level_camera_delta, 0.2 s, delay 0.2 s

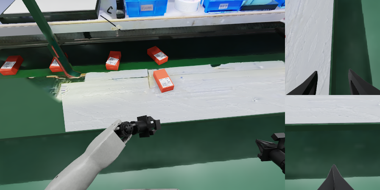R 572 707 208, -4 61 79, 100 -1 6, 0. L 63 708 297, 70 62 35, 13 37 -92, 45. Base. Head 0 55. Camera 826, 0 82 57, 100 0 0

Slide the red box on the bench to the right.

R500500500500500500500 L500500500500500500499 B520494505 E500501
